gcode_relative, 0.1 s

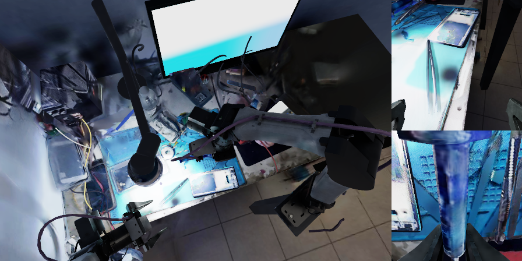R 295 -171 61, -2 -1 -100, 91 -41 -2, 17. L 256 113 43, -8 -92 -39, -100 9 -1, 89. Camera 183 14 762, 29 -22 -93, -61 -80 0

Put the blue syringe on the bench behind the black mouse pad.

T1 G91 G1 X-1.5 Y6.9 Z2.5 A1.9 B-0.9 C-3.4 S0.0
T2 G91 G1 X0.0 Y0.0 Z0.0 A0.0 B0.0 C0.0 S89.6
